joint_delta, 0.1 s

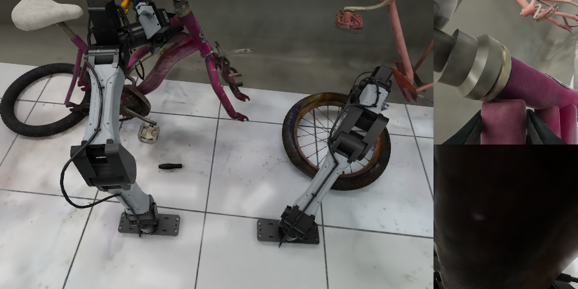R joints -31 135 115 -41 -12 87, 505 -501 74, 51 -8 -86, -77 41 -49, 57. L joints 7 92 103 -21 60 44, 428 135 470, 59 -80 -9, -68 -44 -58, 33. Camera -188 -11 918, 49 3 -87, 6 -100 0

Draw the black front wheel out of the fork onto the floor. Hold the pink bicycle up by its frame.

R499505500497497500459 L521487503534544450467
